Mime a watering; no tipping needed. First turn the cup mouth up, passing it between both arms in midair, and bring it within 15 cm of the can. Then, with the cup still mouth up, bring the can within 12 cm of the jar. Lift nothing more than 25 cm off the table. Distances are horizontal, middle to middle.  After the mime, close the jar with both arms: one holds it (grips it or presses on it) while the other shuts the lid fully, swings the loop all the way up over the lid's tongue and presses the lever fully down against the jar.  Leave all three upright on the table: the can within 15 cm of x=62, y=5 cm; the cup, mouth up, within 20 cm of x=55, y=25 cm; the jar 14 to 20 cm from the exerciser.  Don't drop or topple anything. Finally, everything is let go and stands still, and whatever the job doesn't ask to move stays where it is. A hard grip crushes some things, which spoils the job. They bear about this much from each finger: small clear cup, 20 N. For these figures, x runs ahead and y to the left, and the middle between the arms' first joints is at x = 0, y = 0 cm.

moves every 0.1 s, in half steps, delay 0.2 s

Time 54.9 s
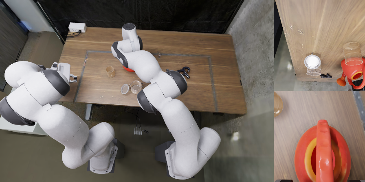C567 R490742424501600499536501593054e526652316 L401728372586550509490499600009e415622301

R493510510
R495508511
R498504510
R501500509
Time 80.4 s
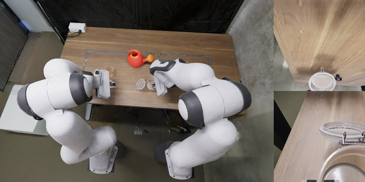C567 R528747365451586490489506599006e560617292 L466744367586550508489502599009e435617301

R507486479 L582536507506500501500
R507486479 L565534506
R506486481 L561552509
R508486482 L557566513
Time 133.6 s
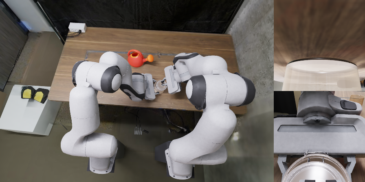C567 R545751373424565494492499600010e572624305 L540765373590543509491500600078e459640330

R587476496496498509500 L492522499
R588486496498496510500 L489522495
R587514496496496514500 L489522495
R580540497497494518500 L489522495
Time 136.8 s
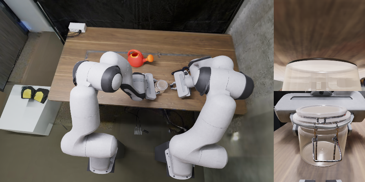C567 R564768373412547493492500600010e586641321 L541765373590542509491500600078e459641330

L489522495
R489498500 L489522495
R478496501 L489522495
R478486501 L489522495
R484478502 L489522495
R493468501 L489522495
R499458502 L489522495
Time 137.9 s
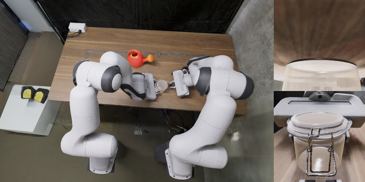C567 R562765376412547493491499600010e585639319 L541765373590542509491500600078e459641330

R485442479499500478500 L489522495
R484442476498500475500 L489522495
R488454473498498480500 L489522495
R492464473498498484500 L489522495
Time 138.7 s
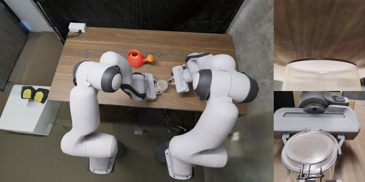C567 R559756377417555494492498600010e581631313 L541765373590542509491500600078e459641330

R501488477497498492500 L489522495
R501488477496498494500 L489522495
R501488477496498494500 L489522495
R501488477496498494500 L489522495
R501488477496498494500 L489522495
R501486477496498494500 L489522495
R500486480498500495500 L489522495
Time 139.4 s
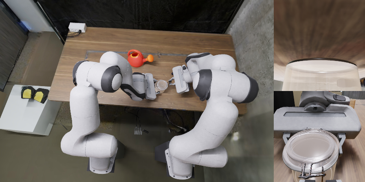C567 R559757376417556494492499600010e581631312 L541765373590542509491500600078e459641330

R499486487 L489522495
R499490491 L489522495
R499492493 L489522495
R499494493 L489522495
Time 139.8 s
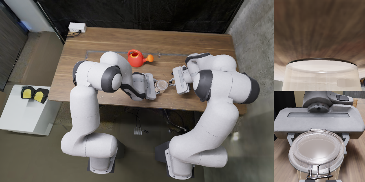C567 R560756375418556493492499600010e581630311 L541765373590542509491500600078e459641330

R499494493 L489522495
R499494493 L489522495
R499494493 L489522495
R498494495 L489522495
R500494496 L489522495
R499494497 L489522495
R501496498 L489522495
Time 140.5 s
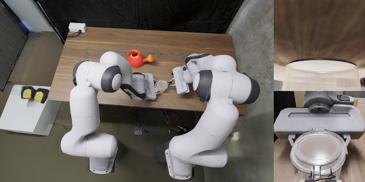C567 R559755374418557493492500600010e580629311 L541765373590542509491500600078e459641330

L489522495
L489522495
L489522495
L489522495
L489522495
R491498501 L489522495
R482496501 L489522495
R476496501 L489522495
R473498502 L489522495
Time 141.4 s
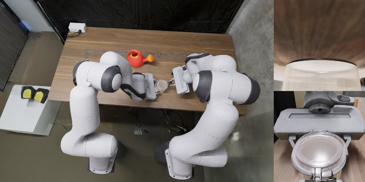C567 R559755374419558493491500600010e579629310 L541765373590542509491500600078e459641330

R473500502 L489522495
R473504502 L489522495
R473506502 L489522495
R473506502 L489522495
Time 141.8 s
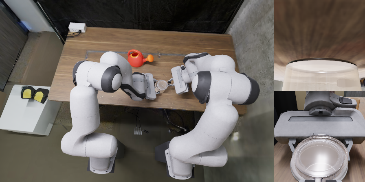C567 R556754374419558492490500600010e578628309 L541765373590542509491500600078e459641330

R478504501 L489522495
R481504503 L489522495
R481502503 L489522495
R481502503 L489522495
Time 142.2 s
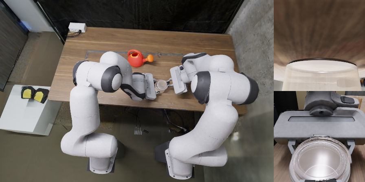C567 R555754373420559492490500599010e578628309 L541765373590542509491500600078e459641330

R481504503 L489522495
R481504503 L489522495
R481502503 L489522495
R481502503 L489522495
R481504503 L489522495
R481504503 L489522495
R481502503 L489522495
R481502503 L489522495
R481504503 L489522495
R481504503 L489522495
R481504503 L489522495
R481502503 L489522495
R481504503 L489522495
R481502503 L489522495
R502486505 L489522495
R523470508 L489522495
R546492509 L489522495
R564512508 L489522495
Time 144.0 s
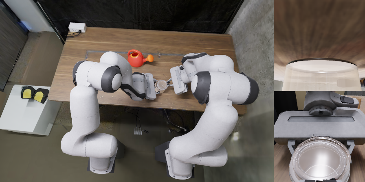C567 R555754374420559492491500600010e578627309 L541765373590542509491500600078e459641330

R571530506 L489522495
R560536506 L489522495
R537548509499494506500 L489522495
R517554512501494507500 L489522495
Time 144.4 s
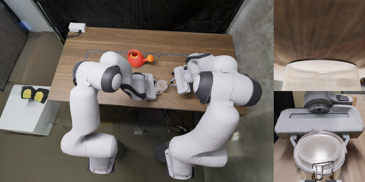C567 R563754373420560495494501600010e580628309 L541765373590542509491500600078e459641330

R503554514501492507500 L489522495
R500552515502492505500 L489522495
R499546517504494506500 L489522495
R501540518505496504500 L489522495
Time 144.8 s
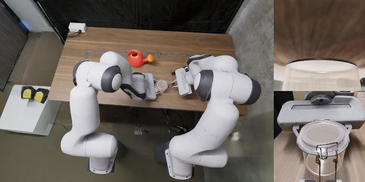C567 R564759372420559493493502600010e581630312 L541765373590542509491500600078e459641330

R503538519505496504500 L489522495
R502538520505498504500 L489522495
R500538520505498504500 L489522495
R502534520507498505500 L489522495
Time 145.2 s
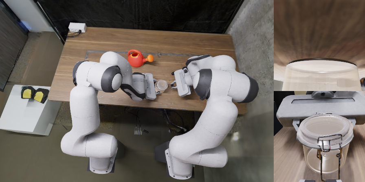C567 R564762372420559492492503600010e582632314 L541765373590542509491500600078e459641330

R502528520507498505500 L489522495
R504524521507498505500 L489522495
R504522521507500505500 L489522495
R504520521507500505500 L489522495
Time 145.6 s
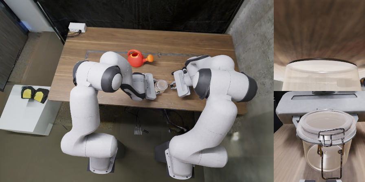C567 R563764372420559492491503600010e582633315 L541765373590542509491500600078e459641330

R504520521507500505500 L489522495
R504520521507500505500 L489522495
R504520521507500505500 L489522495
R504520521507500505500 L489522495
R503518519504500506500 L489522495
R503516514 L489522495
R503508508 L489522495
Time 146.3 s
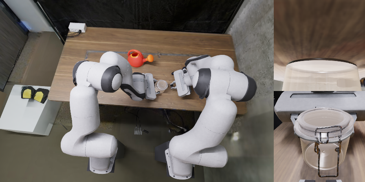C567 R563765373420559492491501600010e582635316 L541765373590542509491500600078e459641330

R502502505 L489522495
R501496503 L489522495
R499492502 L489522495
R499492502 L489522495
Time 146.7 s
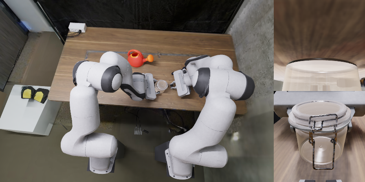C567 R564767374420559492491501600010e583637318 L541765373590542509491500600078e459641330

R500492500 L489522495
R500492500 L489522495
R500492500 L489522495
R500492500 L489522495
R500492500 L489522495
R500492500 L489522495
R500494500 L489522495
R500494500 L489522495
R500496500 L489522495
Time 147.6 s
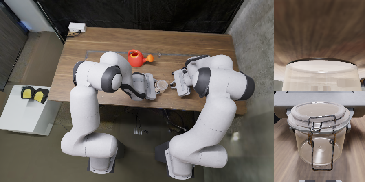C567 R564767374419558493491500600010e583637318 L541765373590542509491500600078e459641330

L489522495
L489522495
L489522495
R484496497 L489522495
R473494497500496500500 L489522495
R471494496 L489522495
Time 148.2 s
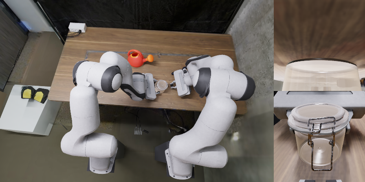C567 R564766375418557493491500600010e583637318 L541765373590542509491500600078e459641330

R470494494 L489522495
R475496494 L489522495
R477498492 L489522495
R478498491 L489522495
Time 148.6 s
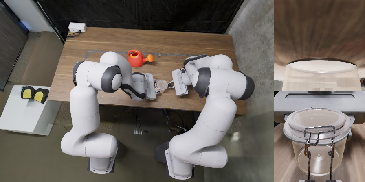C567 R559766375418556491489499599010e583637318 L541765373590542509491500600078e459641330

R476500490499500493500 L489522495
R475500487499500493500 L489522495
R479500489499500493500 L489522495
R481500488499502493500 L489522495
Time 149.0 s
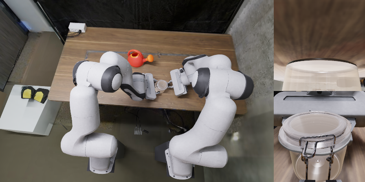C567 R557766375417556491489499599010e582637318 L541765373590542509490500600078e459641330

R481500488499502493500 L489522495
R481500488499500493500 L489522495
R481500488499500493500 L489522495
R481500488499500493500 L489522495
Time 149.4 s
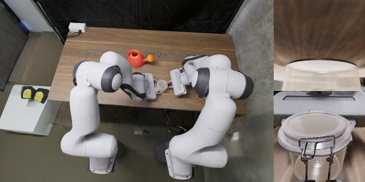C567 R557766375417556492489499599010e583637318 L541765373590542509490500600078e459641330

R481500488499500493500 L489522495
R481500488499500493500 L489522495
R481500488499500493500 L489522495
R510498491499500493500 L489522495
R540494493499500493500 L489522495
R569492497499500493500 L489522495
R569490497499500493500 L489522495
R581454499498498495516 L493496497
R584418501498494495516 L497468501
R582408511499494493526 L513460521
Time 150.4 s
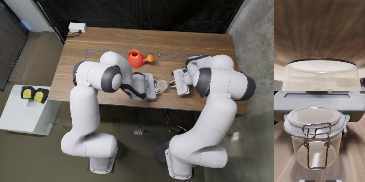C567 R567764376418556494492499600022e585635316 L541765373590542509490500600078e459641330

R581410519496498490518 L526450541
R567436526495498485527 L534456558
R553462525494498484517 L535468561
R537484520493498486510 L530482552
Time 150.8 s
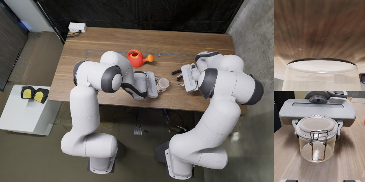C567 R578753380418558495492496600051e587633313 L545761378590541510489500599078e460641330

R532494518492498488517 L519506536
R530500517490498487517 L508522523
R532504518490498487510 L498532514
R530506517492498488500 L495530511
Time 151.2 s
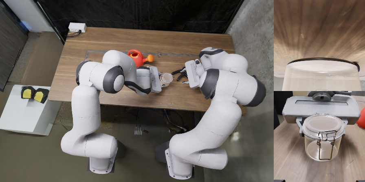C567 R582750384421561497492496600079e588632312 L551759384590542510489500599078e462643331

R524510510491498490500 L492520508
R518512503491496492500 L493514506502506501490
R513512499491496492500 L491514505504506502490
R510510498490496493500 L491514505504506502490
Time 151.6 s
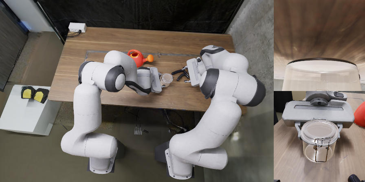C567 R585750387422563497493496600079e588633312 L551764385590542510489501599078e462647333

R509508495492498494500 L490518502504506502504
R509506495492498494500 L490518502504506502500
R509506495492498494500 L490512502504506502490
R509506495492498494500 L491512501504504502490
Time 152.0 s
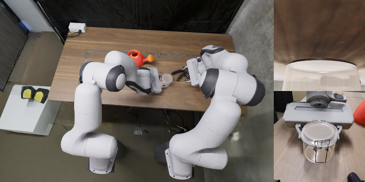C567 R585750387422563497493496600079e588633313 L551765386590542510489502599078e463648334

R509506495492498494500 L489510500504504502490
R509506495492498494500 L489510500504504502504
R508506497492498494500 L489510500504504502500
R505504498495498496500 L489510500504504502490
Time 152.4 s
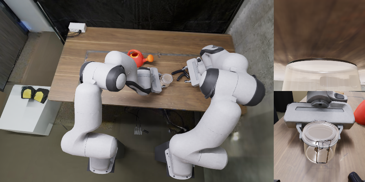C567 R586750387423563496492498600079e588633313 L551765386590542510489501599078e463648334

L489510500504504502490
L489510500504504502490
L489510500504504502504
L489510500
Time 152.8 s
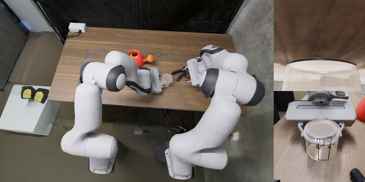C567 R586751387424564494492499600079e588633313 L551765386590542509489501599078e463648334

L489506500501504503490
L489502500
L489502500499502502514
L489502500
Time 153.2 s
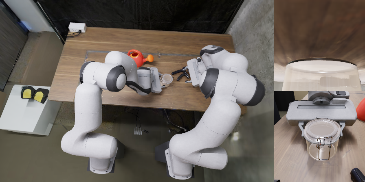C567 R587751387424565494492500600079e588633313 L551765386590542509490500600078e463648334

L489502500
L489502500
L489502500
L463500495
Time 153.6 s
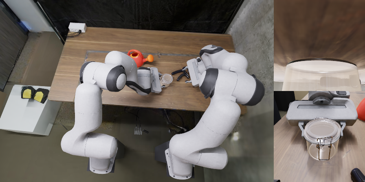C567 R586751387424565493491500600079e588633313 L551765386590542509490500600078e463648334

L436498492
L408474487
L396442480
L387406474
